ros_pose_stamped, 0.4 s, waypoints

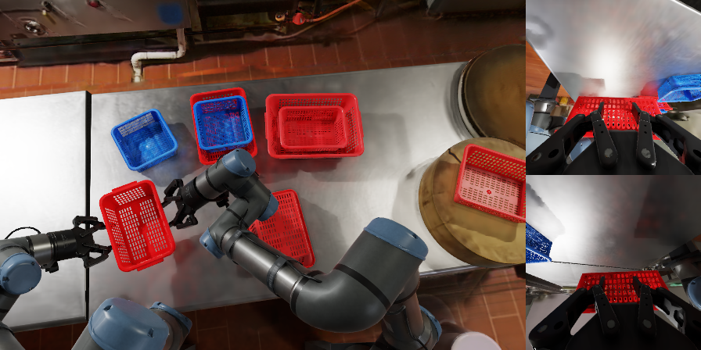R 436 250 146, -28 71 -64, -93 -36 0, 56. L 380 388 146, 28 -72 -64, 93 36 0, 56. Camera 161 25 1255, 34 -5 -94, -2 -100 4
right_pose: {position: {x: 0.4363, y: 0.2500, z: 0.1459}, orientation: {x: -0.749, y: 0.510, z: 0.349, w: 0.239}}
right_gripper: {position: 0.0562}
left_pose: {position: {x: 0.3797, y: 0.3879, z: 0.1464}, orientation: {x: 0.511, y: 0.746, z: -0.241, w: 0.353}}
left_gripper: {position: 0.0558}

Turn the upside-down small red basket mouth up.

right_pose: {position: {x: 0.4416, y: 0.2558, z: 0.0658}, orientation: {x: -0.773, y: 0.472, z: 0.361, w: 0.221}}
right_gripper: {position: 0.0564}
left_pose: {position: {x: 0.3728, y: 0.3833, z: 0.0651}, orientation: {x: 0.475, y: 0.768, z: -0.228, w: 0.365}}
left_gripper: {position: 0.0556}
